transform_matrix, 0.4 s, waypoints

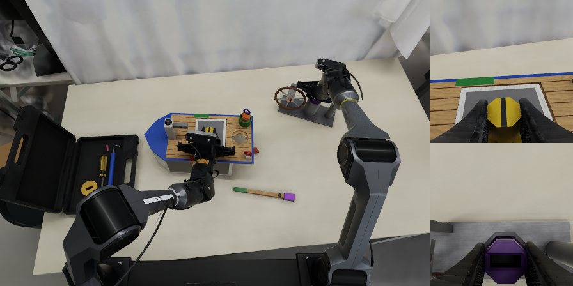R 551 -373 108, 44 -17 -88, -38 -93 -1, 32. L 393 4 149, 93 -12 -35, -12 -99 0, 26. Camera 0 -11 866, 45 0 -90, -3 -100 -1
right matrix: 0.815 -0.377 0.440 0.551 -0.337 -0.926 -0.170 -0.373 0.471 -0.010 -0.882 0.108; gripper: 0.032
left matrix: 0.343 -0.125 0.931 0.393 -0.039 -0.992 -0.119 0.004 0.939 0.005 -0.345 0.149; gripper: 0.026

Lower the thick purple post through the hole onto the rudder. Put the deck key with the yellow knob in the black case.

right matrix: 0.815 -0.377 0.440 0.551 -0.337 -0.926 -0.170 -0.373 0.471 -0.010 -0.882 0.123; gripper: 0.000
left matrix: 0.339 -0.111 0.934 0.392 -0.032 -0.994 -0.106 0.004 0.940 0.006 -0.340 0.150; gripper: 0.000
